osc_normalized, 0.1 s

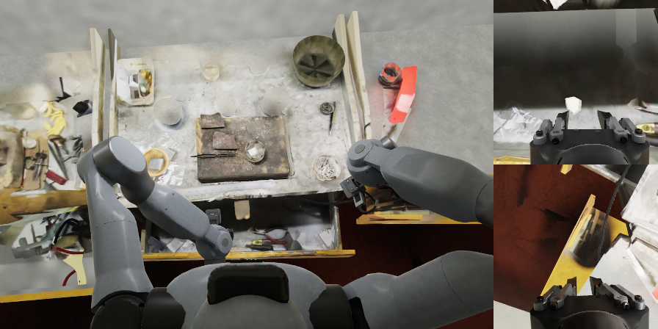R 319 -418 190, 7 -52 -85, 91 39 -16, 21. L 265 80 -153, 25 -2 -97, 5 -100 4, 45. Camera 44 2 1150, 34 -1 -94, -3 -100 0

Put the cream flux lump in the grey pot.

[0.000, 0.000, 0.000, 0.000, 0.000, 0.000, 0.55, 0.002, 0.000, -0.001, 0.000, 0.000, 0.000, -0.02]
